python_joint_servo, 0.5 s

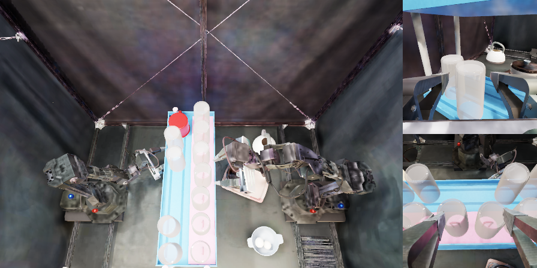R joints -1 -9 -30 2 73 -3, -2 -43 532, -2 82 -58, 100 3 1, 63. L joints 31 -3 75 0 -69 1, 187 164 163, 53 -85 -3, -85 -53 0, 62. Camera -208 -7 1213, 43 2 -90, 1 -100 -1
right.servo_j([-0.020, -0.151, -0.524, 0.041, 1.276, -0.048])
right.gripper.move(0.063)
left.servo_j([0.544, -0.047, 1.306, 0.004, -1.203, 0.021])
left.gripper.move(0.062)

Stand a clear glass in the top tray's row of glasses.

left.servo_j([0.541, 0.139, 1.119, 0.003, -1.197, 0.020])
left.gripper.move(0.063)
